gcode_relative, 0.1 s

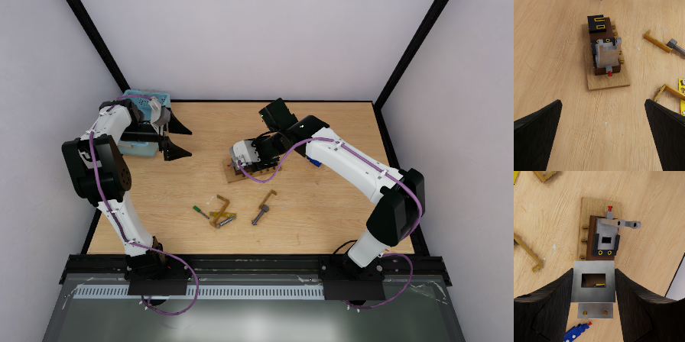R 297 1 209, 10 64 -76, 85 35 41, 42. L 374 226 193, 13 -96 -24, -99 -14 2, 89. Camera -119 -3 849, 50 0 -86, 0 -100 0

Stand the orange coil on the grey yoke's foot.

T1 G91 G1 X19.1 Y-0.9 Z-2.4 A3.6 B4.9 C-0.7 S27.7
